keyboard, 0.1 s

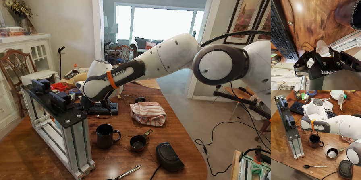R -251 481 571, -35 94 -5, 19 2 -98, 54. Camera 572, 4 44 90, 100 -8 0

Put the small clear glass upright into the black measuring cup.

> x24
